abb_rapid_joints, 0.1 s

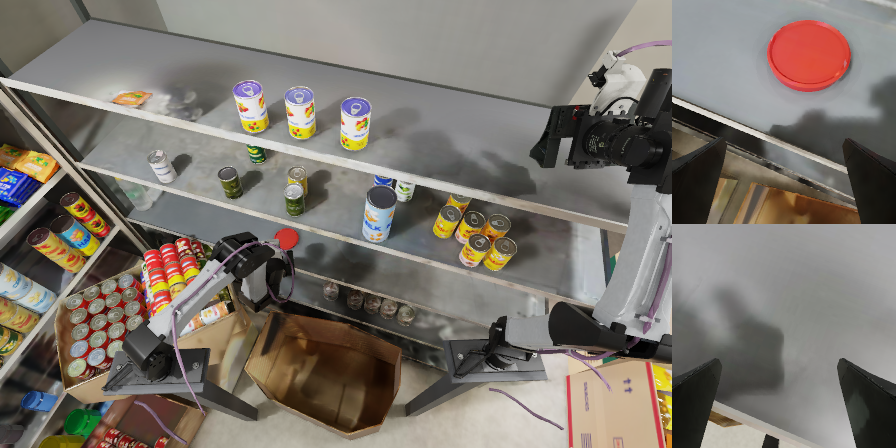R joints -16 75 117 -76 -15 -9, 272 -436 737, 84 3 -54, 3 -100 0, 87. L joints -39 176 71 78 -38 -18, 411 185 74, 93 3 -36, 3 -100 1, 87. Camera -187 -7 1199, 55 -2 -83, -3 -100 0
T_ROB_R: MoveAbsJ [-15.6,74.9,117.4,-76.3,-14.7,-9.4], vmax, fine, tool0;
T_ROB_R: g_MoveTo 87.0;
T_ROB_L: MoveAbsJ [-39.4,176.2,71.0,78.0,-37.8,-17.8], vmax, fine, tool0;
T_ROB_L: g_MoveTo 87.0;

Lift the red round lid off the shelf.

T_ROB_L: MoveAbsJ [-38.5,184.3,87.4,75.2,-37.3,-12.8], vmax, fine, tool0;
